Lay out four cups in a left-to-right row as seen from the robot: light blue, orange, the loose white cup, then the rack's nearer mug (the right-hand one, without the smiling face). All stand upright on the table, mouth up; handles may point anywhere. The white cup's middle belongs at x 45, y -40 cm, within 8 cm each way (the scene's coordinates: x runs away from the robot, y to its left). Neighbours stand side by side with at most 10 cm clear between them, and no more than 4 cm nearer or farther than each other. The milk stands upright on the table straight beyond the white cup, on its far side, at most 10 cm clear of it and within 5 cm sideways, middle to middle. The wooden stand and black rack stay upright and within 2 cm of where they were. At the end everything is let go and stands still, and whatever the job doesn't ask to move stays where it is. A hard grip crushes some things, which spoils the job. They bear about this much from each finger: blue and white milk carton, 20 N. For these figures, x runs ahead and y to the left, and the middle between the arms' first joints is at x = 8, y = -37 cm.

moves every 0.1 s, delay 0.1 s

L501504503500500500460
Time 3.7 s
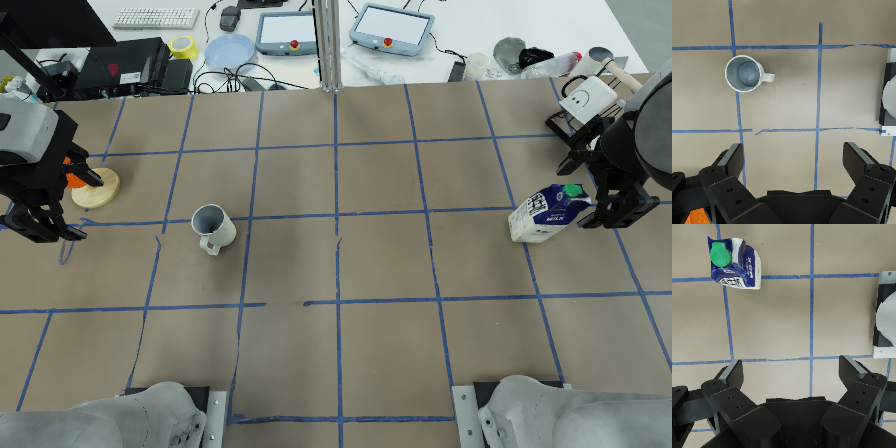C567 R586611306500600497505497400085e590529189 L398607300500600500504500400085e404529181

L502508505500500500460
L507523517500500499460
L512538528499500499466
L520559544498500499481
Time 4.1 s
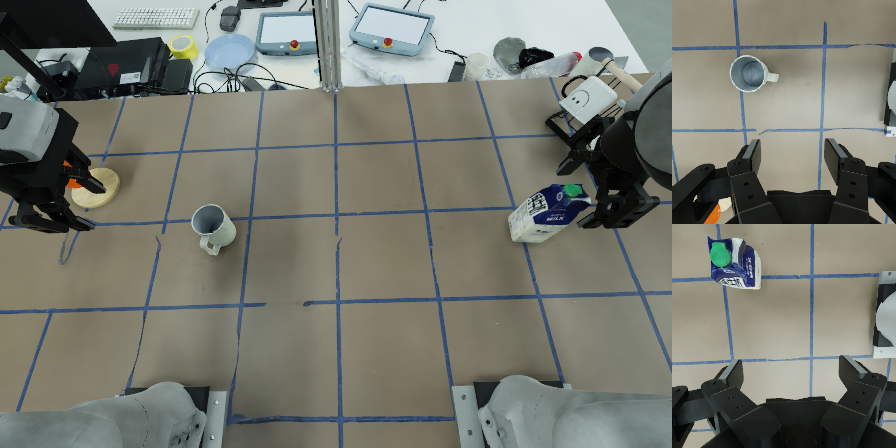C567 R586611307500600497505497400085e590529189 L398608303500600502504502400050e404528184

L527573555496500498492
L531584561495499498500
L532590563495499498500
L530589559495498498500
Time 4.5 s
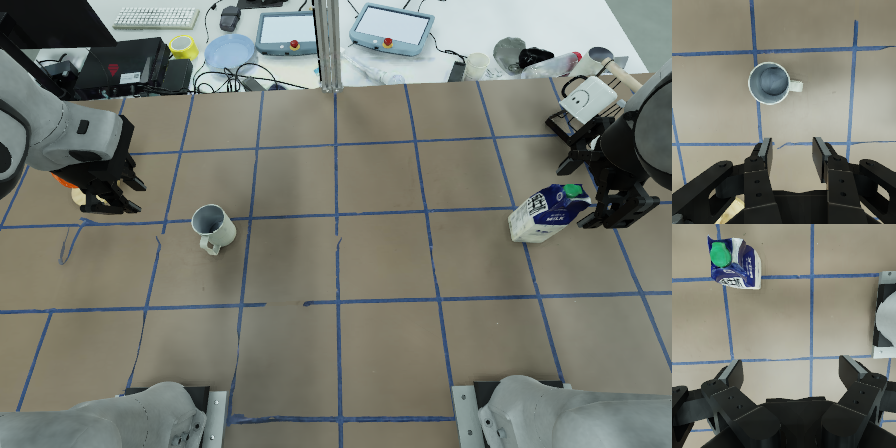C567 R586611307500600497505497400085e590529189 L403626317499600504503504400036e404523202

L528587554495498498500
L524578543496498499500
L520571534497498499500
L515556524498498500500
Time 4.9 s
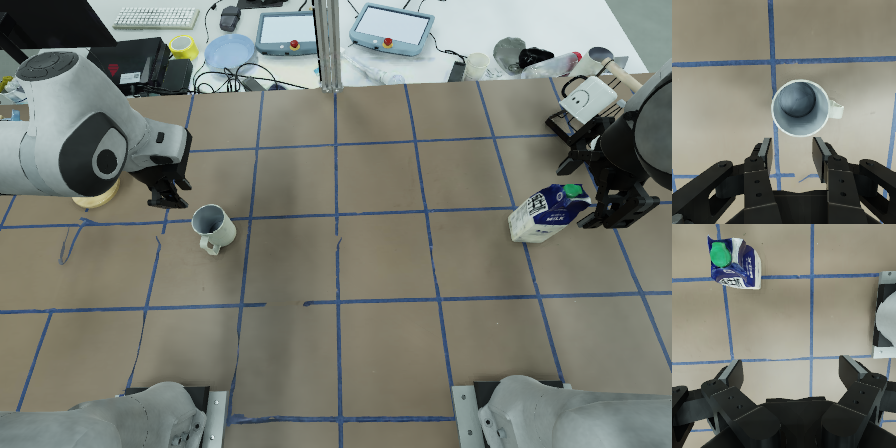C567 R586611307500600497505497400085e590529189 L410650331500600502503502400036e404521231

L510545517
L506529511
L503519507
L502511505
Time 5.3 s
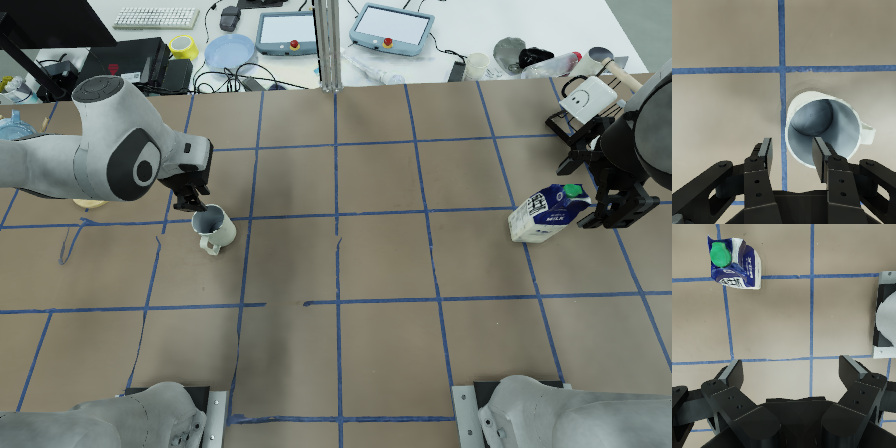C567 R586611307500600497505497400085e590529189 L413663335501600500504500400036e404525246

L502507503
L502505503
L502505502
L502506502
L502506502
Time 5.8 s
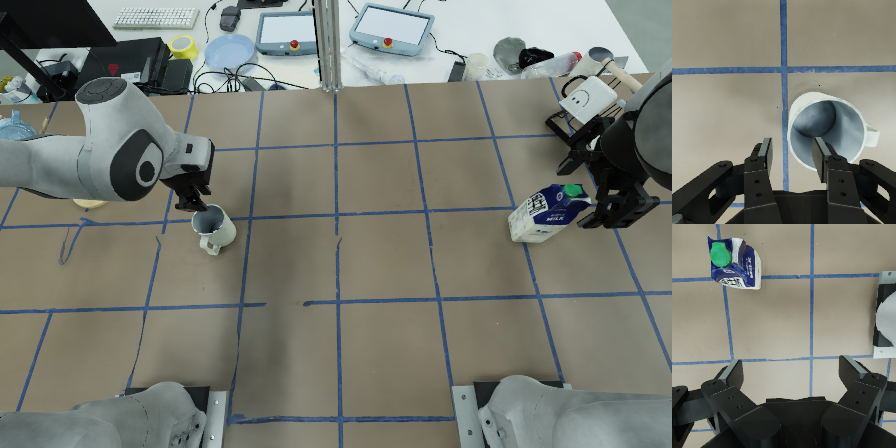C567 R586611307500600497505497400085e590529189 L413664336501600501504501400036e404525247

L502506502
L501505502
L501504502
L500502502
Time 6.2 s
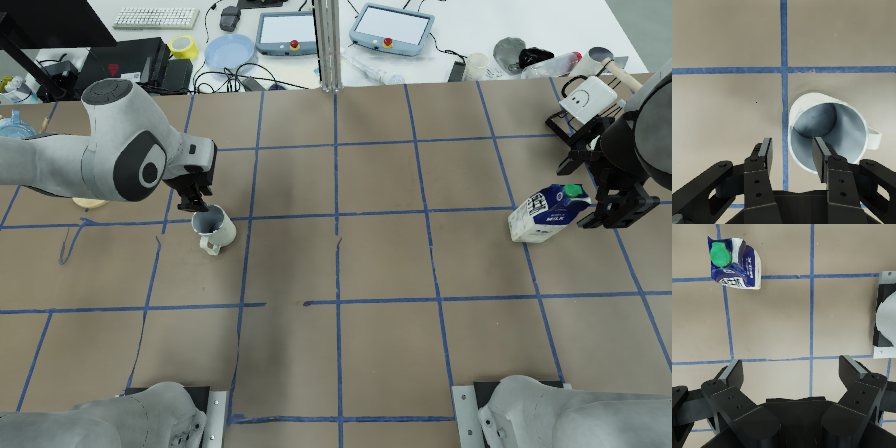C567 R586611307500600497505497400085e590529189 L413665336500600500505500400036e405526248

hold
hold
hold
L499499499
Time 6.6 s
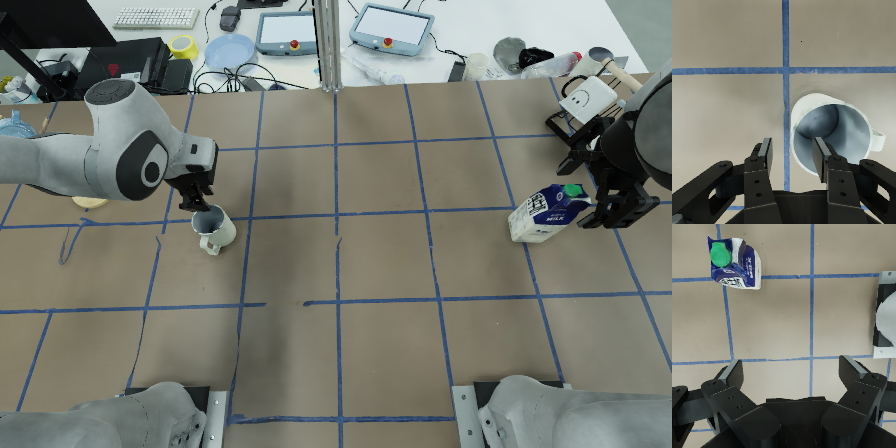C567 R586611307500600497505497400085e590529189 L413665336500600500505500400036e405526249

L499499498
L499499498
L499499498
L499499498
L499499498
L499503499
L499507499
L499517499
L499527499
L499532498
L499534498
L499529499
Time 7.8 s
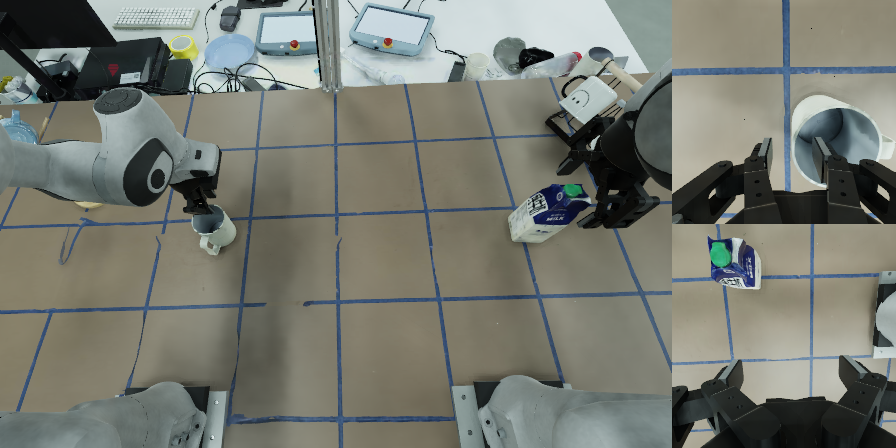C567 R586611307500600497505497400085e590529189 L414669336500600501504501400036e405527252

L498523500
L498515501
L497509502
L497504502
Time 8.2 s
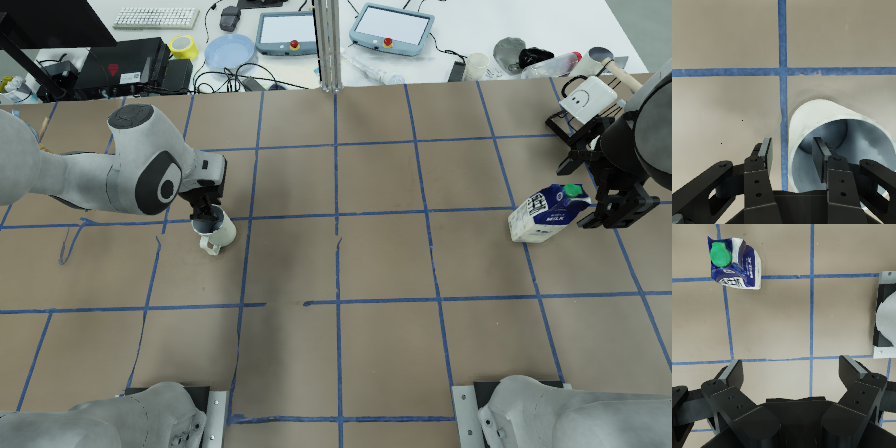C567 R586611307500600497505497400085e590529189 L414677335500600500504500400036e405530258

L497502503
L497502503500500500464
L497502503500500500464
L498501503500500500465
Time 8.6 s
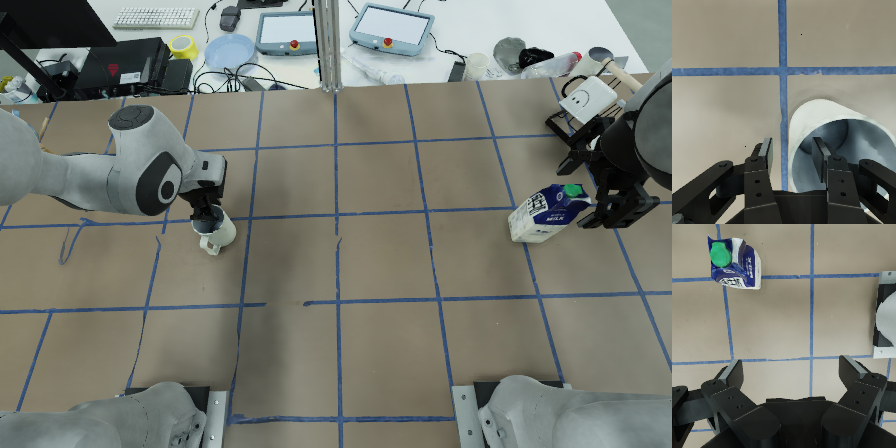C567 R586611307500600497505497400085e590529189 L414677336500600500505500400028e405530258

L499501502500500500479
L500499502500500500491
L499497500500500500492
L499491500499500500492
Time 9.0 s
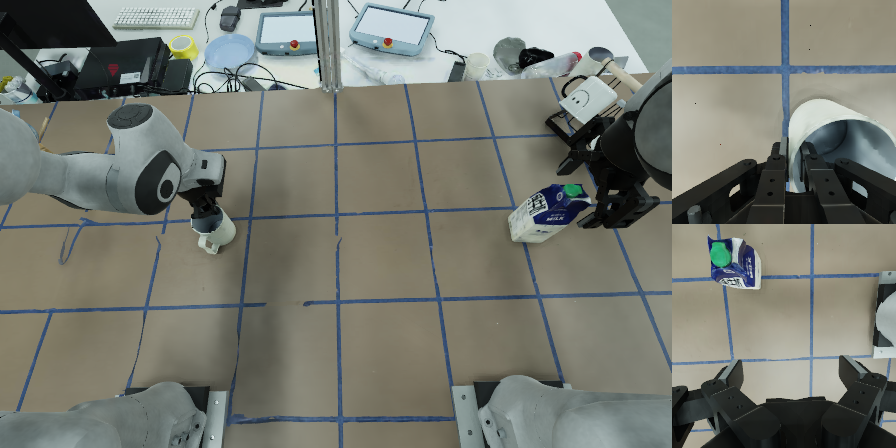C567 R586611307500600497505497400085e590529189 L413677336500600500505500400008e405530258

L499485500
L500480500
L500476498
L500476496
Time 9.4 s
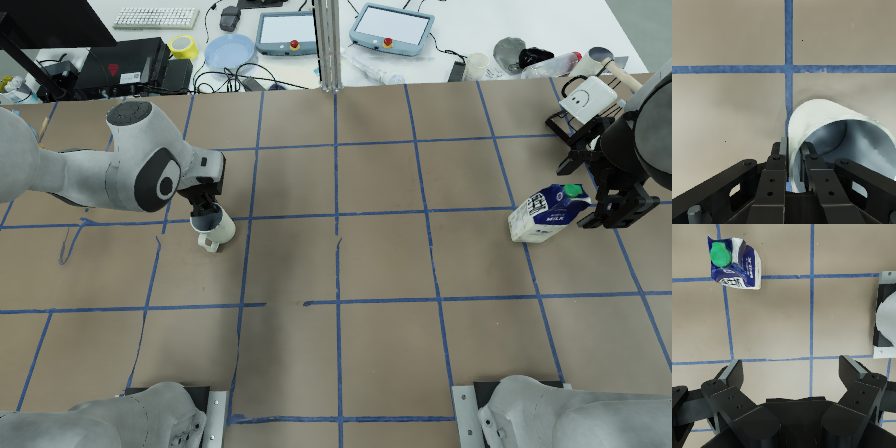C567 R586611307500600497505497400085e590529189 L413676337500600500505500400008e405530258

L500477495
L500481493
L501485493
L501488492
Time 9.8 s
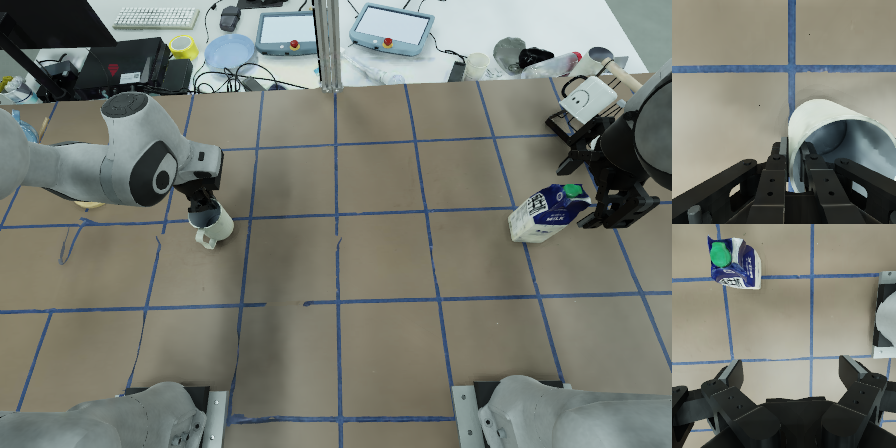C567 R586611307500600497505497400085e590529189 L413673338500600500505500400008e405529256

L501489492
L501489492
L501489492
L501490493
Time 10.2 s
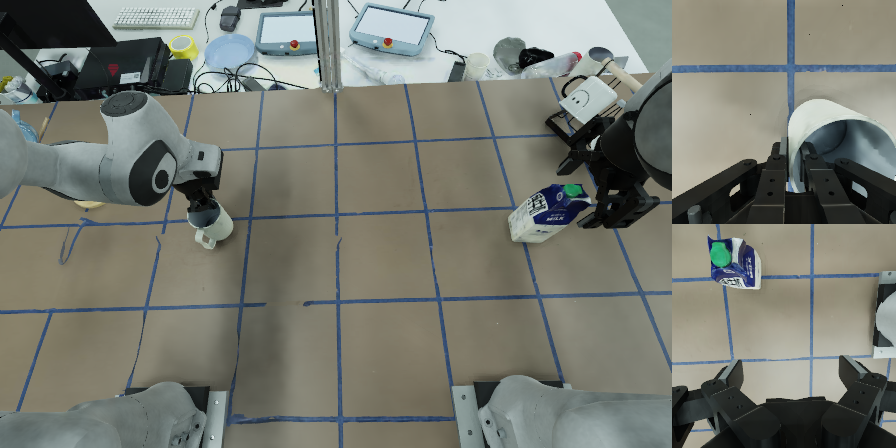C567 R586611307500600497505497400085e590529189 L413672338500600500505500400008e405529255

L501492494
L502495495
L502499495
L502501497
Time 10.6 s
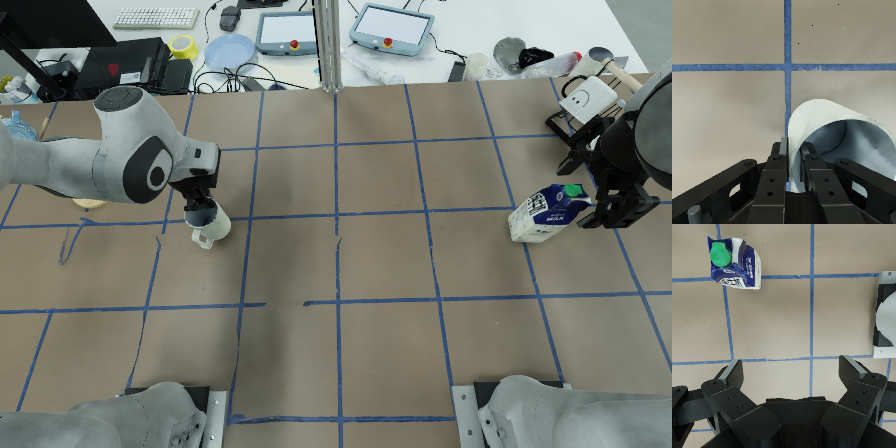C567 R586611307500600497505497400085e590529189 L413670337499600500505500400008e405528253

L503502499
L502502501
L502502502
L501501502
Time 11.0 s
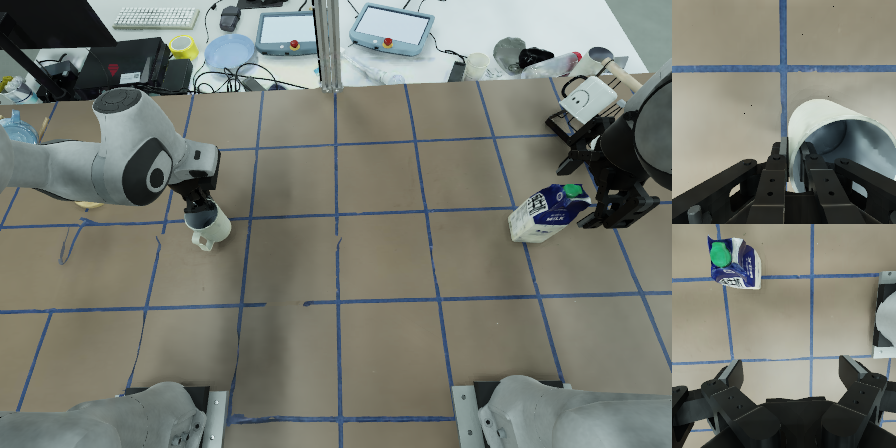C567 R586611307500600497505497400085e590529189 L413670336500600499505499400008e405527252

L500501502
L500501502
L500501502
L500501502
L500501502
L500501502
L500502502
L500502502
L500502501
L500502501
L500502501
R503501501498500501500 L504502501
R506502502496500503500 L509502500
R519507505490500509500 L526501499
